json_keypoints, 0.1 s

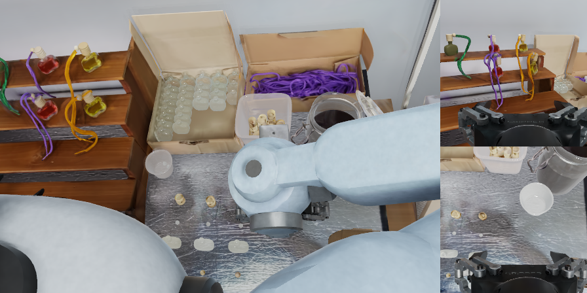R 274 -165 122, 24 1 -97, 7 -100 0, 103. L 299 322 187, 92 -28 -26, -28 -96 3, 104. Camera -24 -208 840, 52 20 -83, 11 -98 -17
{"right": {"points": [245.2, -166.6, 238.3, 270.0, -103.5, 121.7, 278.3, -226.5, 122.0]}, "left": {"points": [188.4, 354.8, 218.7, 282.3, 262.4, 189.2, 316.5, 381.1, 185.1]}}

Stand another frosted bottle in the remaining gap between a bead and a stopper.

{"done": true}
